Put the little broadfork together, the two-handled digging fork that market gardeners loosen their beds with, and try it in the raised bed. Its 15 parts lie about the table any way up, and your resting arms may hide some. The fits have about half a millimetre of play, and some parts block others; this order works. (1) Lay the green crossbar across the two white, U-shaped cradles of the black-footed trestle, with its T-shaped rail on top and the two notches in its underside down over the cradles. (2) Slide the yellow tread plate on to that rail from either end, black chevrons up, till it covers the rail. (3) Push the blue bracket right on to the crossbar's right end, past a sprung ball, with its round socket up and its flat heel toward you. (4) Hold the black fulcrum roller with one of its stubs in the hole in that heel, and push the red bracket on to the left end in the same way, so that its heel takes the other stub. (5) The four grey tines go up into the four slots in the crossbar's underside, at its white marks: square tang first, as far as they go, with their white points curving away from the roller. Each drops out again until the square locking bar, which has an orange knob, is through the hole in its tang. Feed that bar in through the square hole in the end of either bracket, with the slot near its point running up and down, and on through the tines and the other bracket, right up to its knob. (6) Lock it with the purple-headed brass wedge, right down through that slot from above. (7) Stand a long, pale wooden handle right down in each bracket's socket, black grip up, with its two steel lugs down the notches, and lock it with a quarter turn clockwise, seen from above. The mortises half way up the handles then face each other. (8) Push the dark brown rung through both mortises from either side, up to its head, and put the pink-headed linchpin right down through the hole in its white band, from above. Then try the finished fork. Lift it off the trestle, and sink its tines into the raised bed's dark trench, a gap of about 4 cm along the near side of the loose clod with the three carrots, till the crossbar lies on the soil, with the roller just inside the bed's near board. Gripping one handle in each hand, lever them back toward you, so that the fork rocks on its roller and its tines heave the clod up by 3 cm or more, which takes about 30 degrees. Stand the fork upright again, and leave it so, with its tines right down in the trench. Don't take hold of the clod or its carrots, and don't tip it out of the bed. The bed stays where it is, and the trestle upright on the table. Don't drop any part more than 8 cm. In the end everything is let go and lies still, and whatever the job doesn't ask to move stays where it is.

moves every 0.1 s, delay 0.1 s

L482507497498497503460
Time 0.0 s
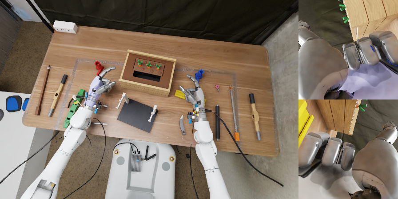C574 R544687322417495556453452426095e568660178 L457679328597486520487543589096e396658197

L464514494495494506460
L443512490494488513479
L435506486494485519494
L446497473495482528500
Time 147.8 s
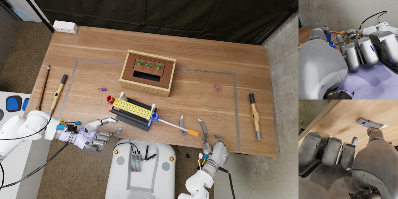C574 R579707254496586550401502489030e545660124 L470649265589465529545556430022e361617200

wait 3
R500508503
R500516506
R499521508
R500521508
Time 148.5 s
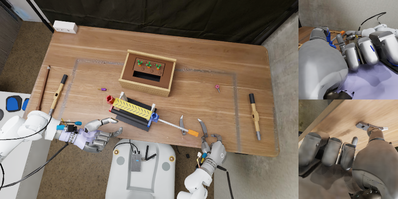C574 R579711255496586550401502489030e544661125 L470649265589465529545556430022e361617200

R500515506
R501509503
R501505503500500500491
R501504502500500500491
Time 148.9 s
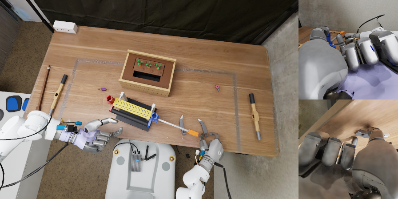C574 R579716257496586550401502489029e543662128 L470649265589465529545556430022e361617200

R501503501500500500473
R501503499499500500477
R501503498499500500490
R500503498499500501490
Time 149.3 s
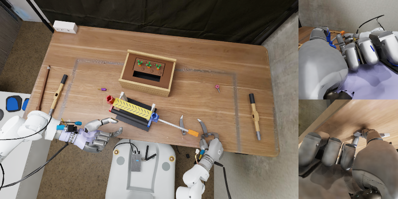C574 R579717258496586550401503488012e543662129 L470649265589465529545556430022e361617200

R500503498499500501490
R500497498
R500491498
R500478499
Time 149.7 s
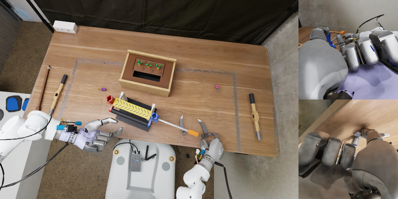C574 R579716258496587549401502489012e544662129 L470649265589465529545556430022e361617200

R499468501
R499477502
R498491502e496500499
Re494500499
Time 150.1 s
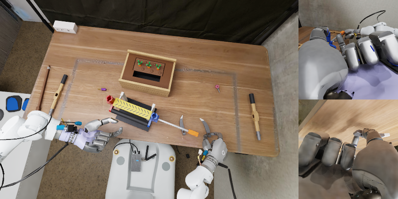C574 R579707258496587550401502488012e546662128 L470649265589465529545556430022e361617200

hold
R501501499
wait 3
R503483510503495490490 L510496503
R505466521505489481490 L520493506
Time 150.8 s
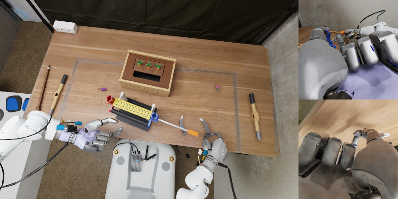C574 R579706259497586550401504487012e546662129 L471649265589465529545556430023e362617201

R499453530507484475490 L525489507
R493447533507482472490 L524489507
R482446533507480470490 L514492504
R474447531508479470490e536490511 L505495501e499493505
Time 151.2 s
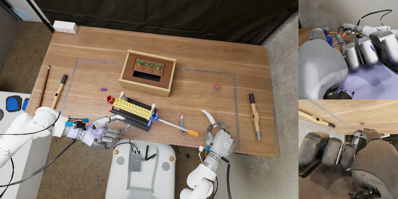C574 R579686270517579559415542469012e560659130 L479646268589465529545556430023e364620204

R464452527507479469490e532489511 Le497490503
R460456524507479469490
R452463520507478469490
R449466515507479468490
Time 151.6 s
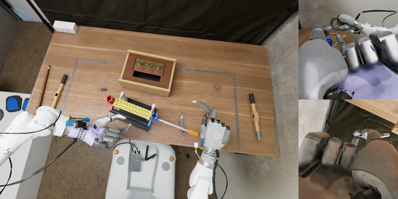C574 R565666281529561574455577455012e574654135 L480645268589465529545556430023e364618205

R446474510506479468490
R445479507507479468490
R445486503507480467490
R445489500508480467490
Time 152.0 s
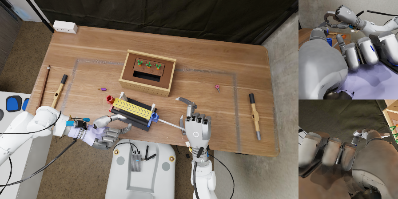C574 R543655284529538588510590458012e586646143 L480645268589465529545556430023e364618205

R448494497508480468490 Le498493502
R451496495509479468490 Le498493502
R455496493510479468490
R459495493511480469490
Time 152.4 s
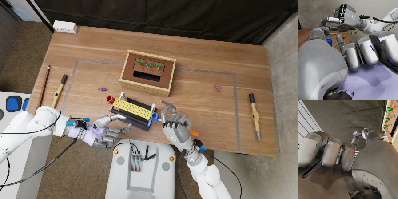C574 R521653282513516598560577479012e595638152 L480645268589465529545556430023e363616206

R462490492513479470490
R463485491514478470490
R466475489515478471490
R466467486516477473490e509479522
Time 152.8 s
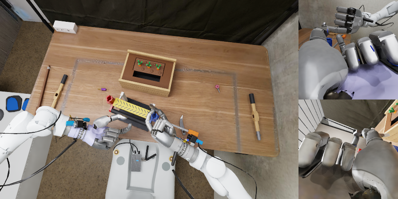C574 R505650278486499599589543514012e601628161 L480645268589465529545556430023e363616206

R469461478517475474490e508479519
R473458473517475474490
R481462472517479476490
R487468471515481479490e505481511
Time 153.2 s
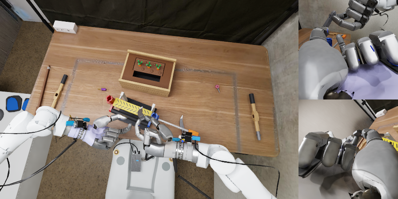C574 R493638268450491586587502550012e605619169 L480645268589465529545556430023e363616206

R493482483508489488490e501495505
R498489497504498497490
R500497500
hold
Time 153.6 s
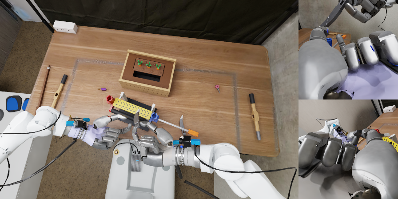C574 R491632262439491578579484560012e606615172 L480645268589465529545556430023e364616206

hold
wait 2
L508497503
L514494505
L514492504
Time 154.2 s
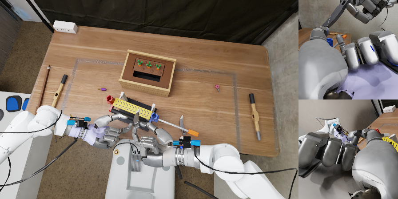C574 R491632262439491578579483560012e606614171 L481645269589465529545556430023e364617207

L511493503500499499500
L510495503
L509496503
L507496503e501494507
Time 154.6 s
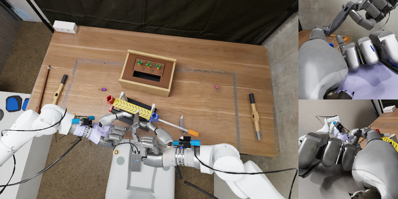C574 R491632262439491578579483560012e606614171 L486642270588464530546556431023e365618209

L507496502e501492507
L506497502
L505498502500500501492
L505498502500500501492
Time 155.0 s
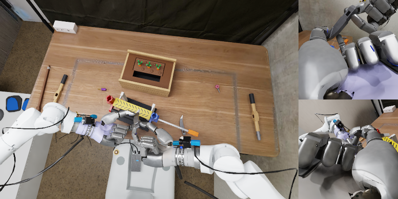C574 R491632262439491578579484560012e606614171 L488641271588464530546556431021e366617211

L503498501499500500482
L502499500499500500485
hold
hold
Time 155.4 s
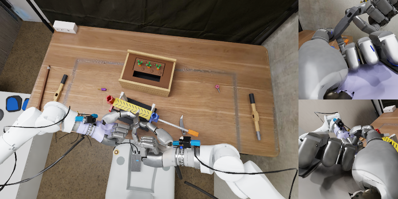C574 R491632262439491578579484560012e606614171 L489641271589465530546556431005e366617212

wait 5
R500500500500499500518
R500500500500499500518
R499500500500500501512
hold
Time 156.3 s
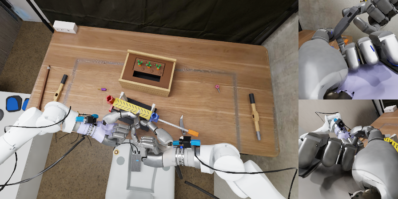C574 R490631262438491578578484560024e606615172 L489641271589465530546556431005e367617212

hold
hold
hold
R511501495
R521501489
